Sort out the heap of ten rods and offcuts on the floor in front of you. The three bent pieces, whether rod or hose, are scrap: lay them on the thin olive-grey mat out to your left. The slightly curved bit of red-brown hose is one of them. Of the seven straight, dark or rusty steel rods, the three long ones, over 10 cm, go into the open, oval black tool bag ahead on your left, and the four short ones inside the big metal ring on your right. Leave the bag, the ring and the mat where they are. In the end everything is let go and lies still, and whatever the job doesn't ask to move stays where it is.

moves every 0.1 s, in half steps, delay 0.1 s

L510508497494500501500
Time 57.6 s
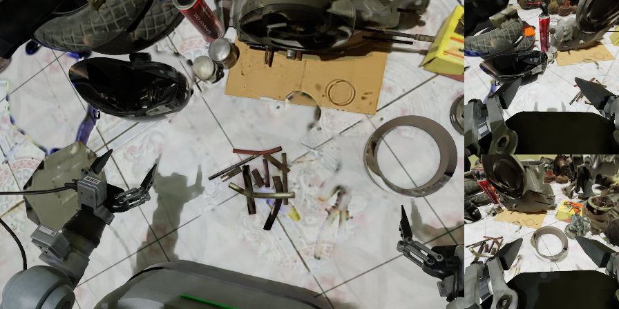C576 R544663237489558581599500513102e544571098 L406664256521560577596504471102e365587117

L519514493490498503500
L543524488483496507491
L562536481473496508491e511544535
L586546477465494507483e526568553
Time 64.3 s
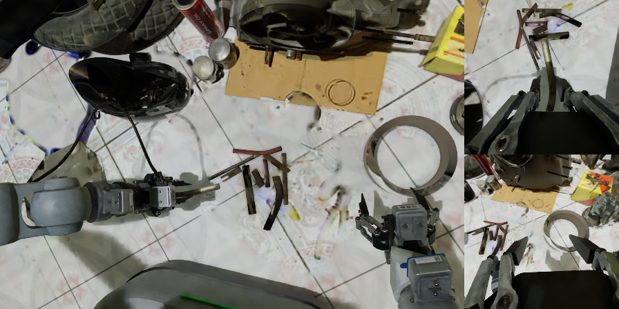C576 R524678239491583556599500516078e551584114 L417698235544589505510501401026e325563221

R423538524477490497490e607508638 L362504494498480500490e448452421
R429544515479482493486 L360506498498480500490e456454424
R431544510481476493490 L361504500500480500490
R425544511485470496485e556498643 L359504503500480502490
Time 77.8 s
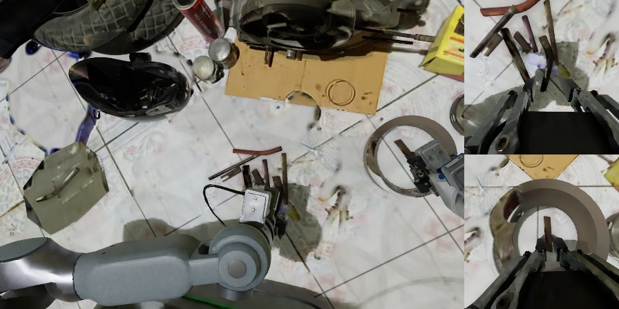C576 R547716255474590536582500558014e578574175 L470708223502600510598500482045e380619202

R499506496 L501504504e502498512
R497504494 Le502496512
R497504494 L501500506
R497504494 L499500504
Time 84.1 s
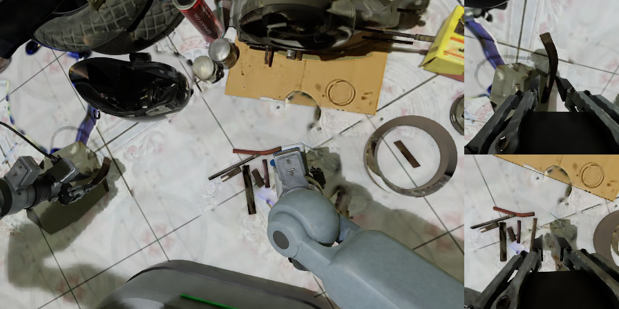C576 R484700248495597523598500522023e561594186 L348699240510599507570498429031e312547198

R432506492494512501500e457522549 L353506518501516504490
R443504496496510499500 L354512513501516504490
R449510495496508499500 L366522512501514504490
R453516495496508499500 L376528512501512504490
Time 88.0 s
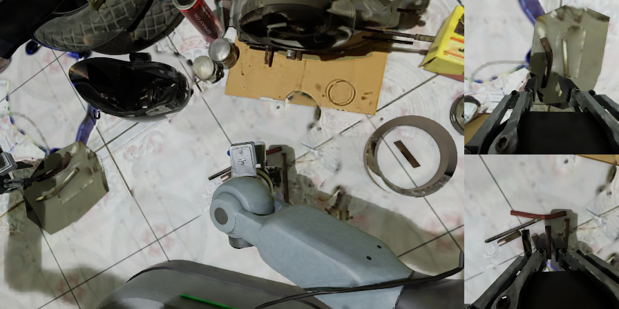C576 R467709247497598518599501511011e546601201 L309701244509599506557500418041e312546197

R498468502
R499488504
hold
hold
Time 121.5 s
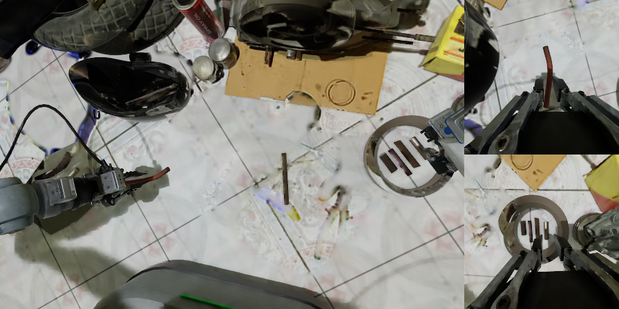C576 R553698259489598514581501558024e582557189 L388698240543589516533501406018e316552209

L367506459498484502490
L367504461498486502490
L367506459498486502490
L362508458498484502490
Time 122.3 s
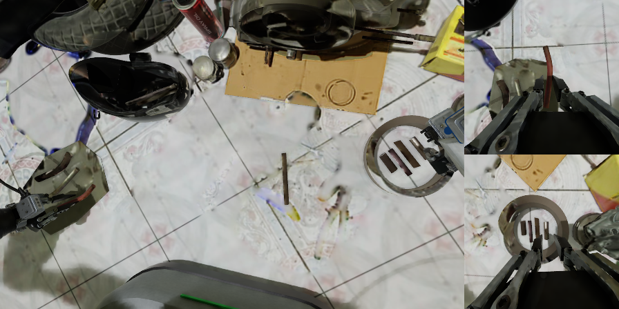C576 R553698259489598514581501558024e582557189 L335700226540589524553500415018e312545198

L388534464499488504490
L421548471498492502490
L444560476e513566504
L474556488e512560496
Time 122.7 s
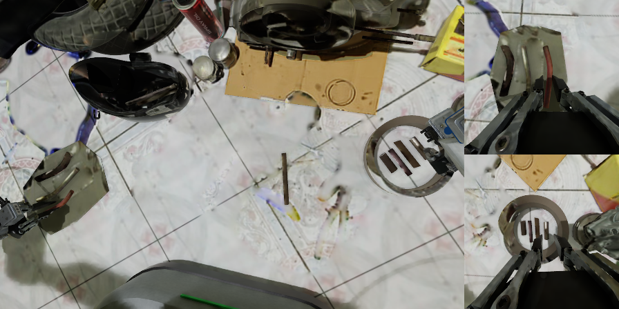C576 R553698259489598514581501558024e582557189 L323708222538589525556500417018e313552200

L483544492
L490530498
L495520497
L496510499
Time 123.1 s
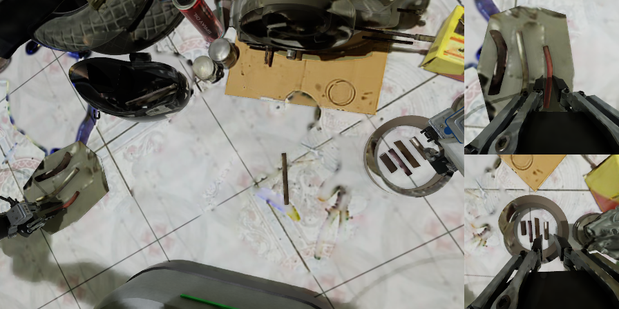C576 R553698259489598514581501558024e582557189 L321715221537589526556500417018e315559200

L498504498
hold
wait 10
L500502498500498500514
L500502498500498500512
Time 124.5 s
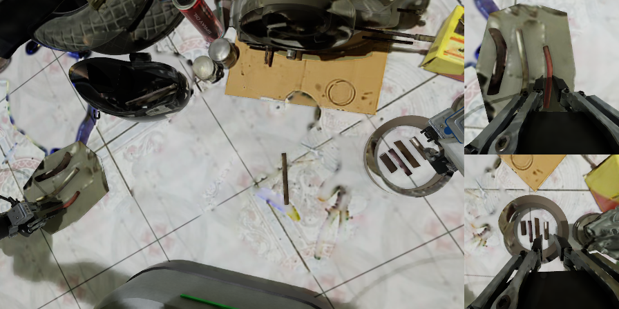C576 R553698259489598514581501558024e582557189 L320715221538589526557500418019e315560200

L500502498500500500510
hold
hold
hold
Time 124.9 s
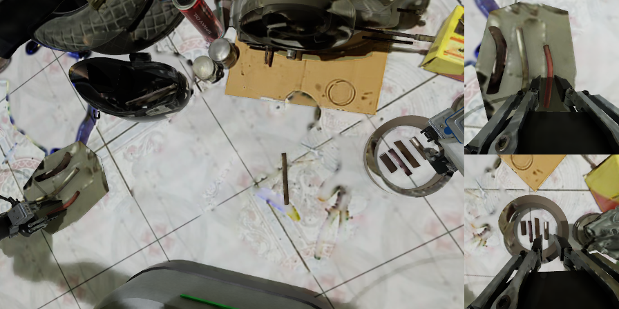C576 R553698259489598514581501558024e582557189 L320716221537589526557500418028e315559199

hold
L500486498
L500474498
L505454503500498502500
L515440508
L552442512500492500500
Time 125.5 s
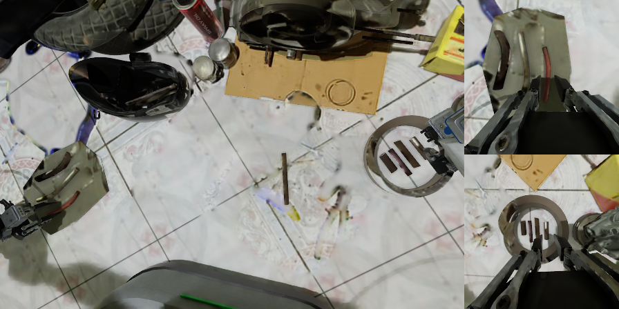C576 R553698259489598514581501558024e582557189 L320708220536590525557500418028e313552198

L583454516498486500500
L624468518498482498500
L636478520498480500500
L651486520496478501500
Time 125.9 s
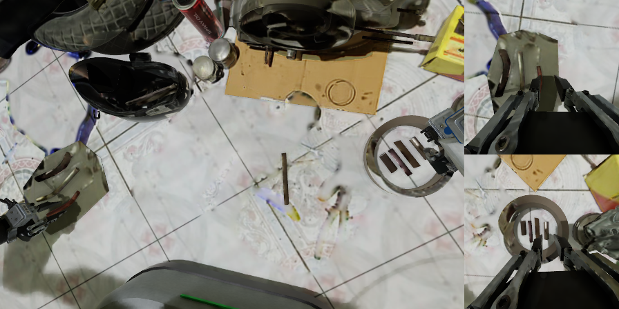C576 R553698259489598514581501558024e582557189 L337702222528592527567501426028e311543196

L655490522496478501500
L657492521496478499500
L655494520494478499500
L651494520494478501500e514566510
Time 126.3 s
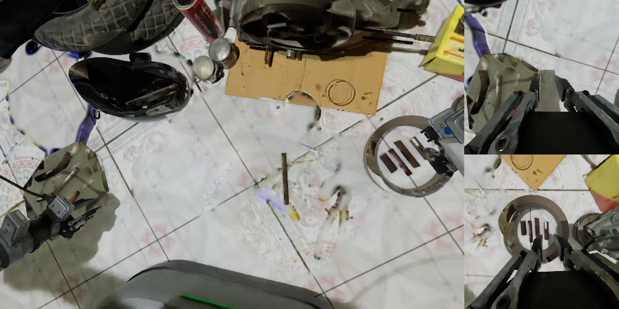C576 R553698259489598514581501558024e582557189 L364702225520594528579501439028e313549198

L651494520496478501500e520580509
L647496513494476499500
L645496513494478501500
L644496519494478501500
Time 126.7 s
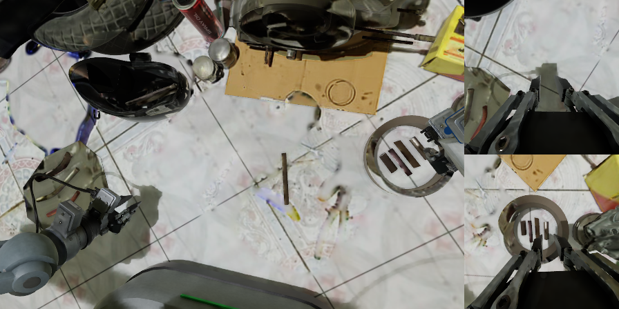C576 R553698259489598514581501558024e582557189 L391702228513596527588501453028e319567201

L645496521494478499500
L639496524494478501500e574618511
L637496524494478501500e589620503
L636500520494476501500
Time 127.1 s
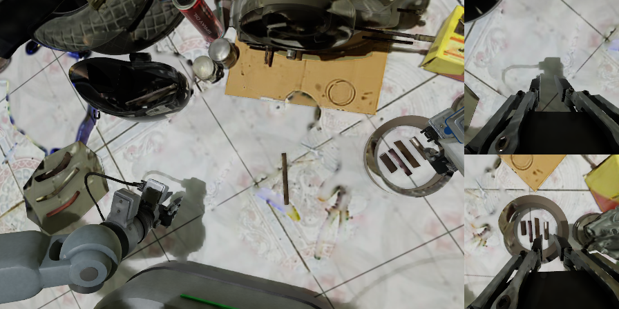C576 R553698259489598514581501558024e582557189 L420702232508597523595500468028e334589206

L632502519494476501500
L634502521494476501500
L631502525494476501500
L629502525494476501500e635568500
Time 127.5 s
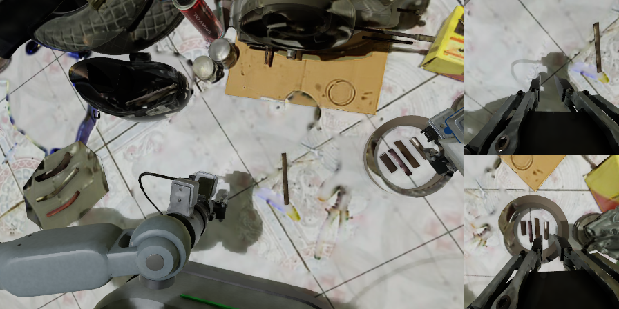C576 R553698259489598514581501558024e582557189 L451702235503598519599500487028e361609207

L623502526494476501500e635556498
L610506518492478501500
L595510516492480501500
L566522521496486503500
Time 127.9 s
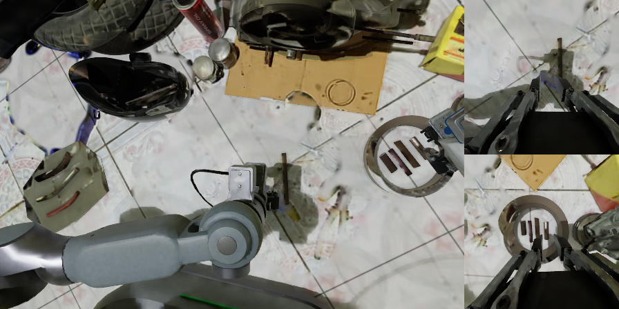C576 R553698259489598514581501558024e582557189 L472702237501599514600499500028e381617208

L543534518498492502500
L512534514
L502526512e508490527
L497512509e500490526
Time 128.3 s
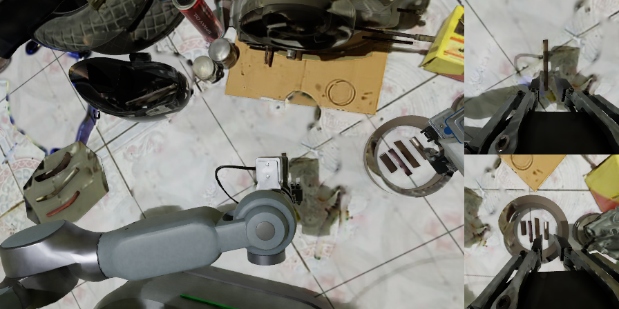C576 R553698259489598514581501558024e582557189 L478708238500599512600500504028e391618209

L496502511
L497500505
L499500504
L499500504
L499500504
L499498504
L499498504
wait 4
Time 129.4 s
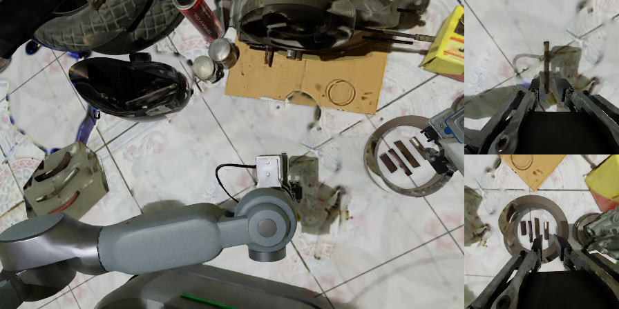C576 R553698259489598514581501558024e582557189 L477709240499599513600500503028e391617212

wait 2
L501514504500498500500
L501528508500496500500
L497534509
L497532507
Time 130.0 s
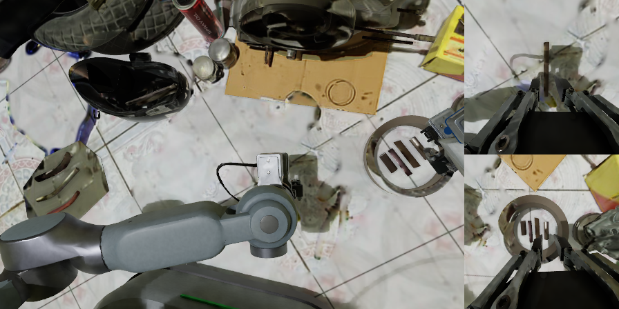C576 R553698259489598514581501558024e582557189 L477713241500599513600500505028e392617212

L498526502e505494518
L500520500e503492522
L499508506500502500472
L498504502500500500472
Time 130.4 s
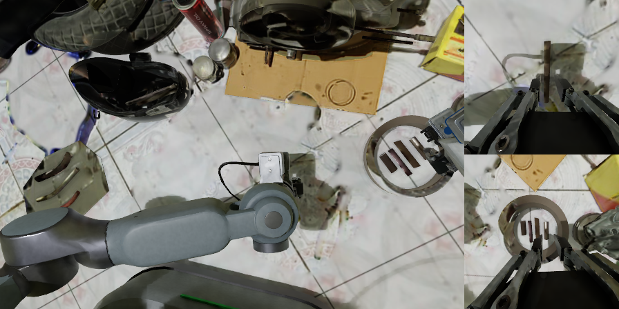C576 R553698259489598514581501558024e582557189 L477716241499599513600500505019e393616214

L498500500500500500482
L500500500500500500490
L500500500500500500490
L500500500500500500490
L500492500
L500484500
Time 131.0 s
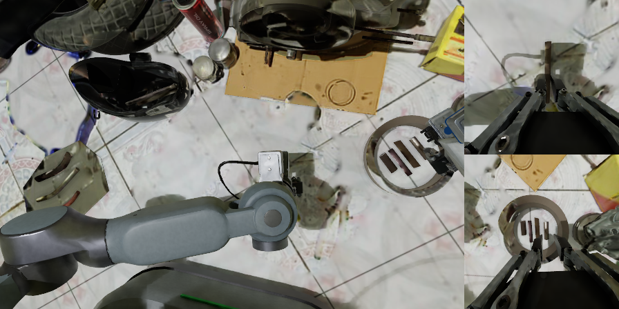C576 R553698259489598514581501558024e582557189 L477716241499599513600500505012e392616215

L502466500
L504452501
L507446503
L507448503e490486530
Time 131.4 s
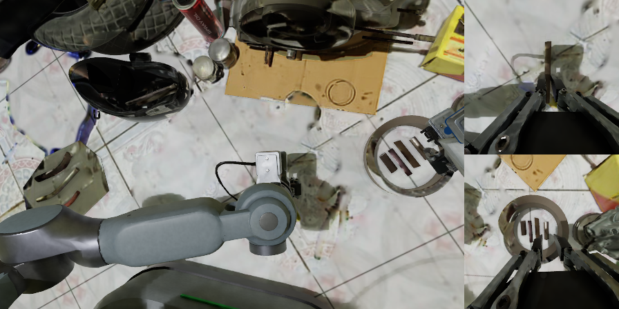C576 R553698259489598514581501558024e582557189 L477708241499599513600501505012e391615216

L505470503e494488527
L503488508
hold
hold
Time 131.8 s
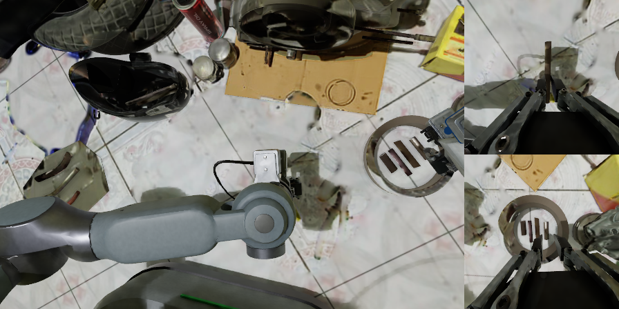C576 R553698259489598514581501558024e582557189 L477704241499599513600500505012e388613220

hold
L489496506500506500490
L478492513500510500490
L454484533500520500490
L440476543500528500490e430460547
L414468561502536500490e407444554
